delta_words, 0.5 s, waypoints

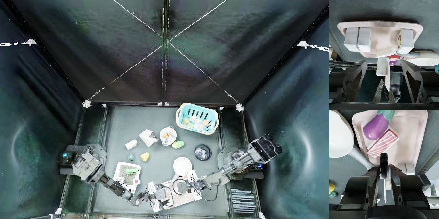R 146 1137 51, -39 92 -7, 19 1 -98, 10. L 31 1172 16, 75 63 17, -26 4 97, 60. Camera 1244, 2 90 44, 100 -2 0

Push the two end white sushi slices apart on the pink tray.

R right 62 down 12 near 30 ccw 2 close 10 L right 46 up 17 near 13 tipnear 1 ccw 1 tipright 2 close 24
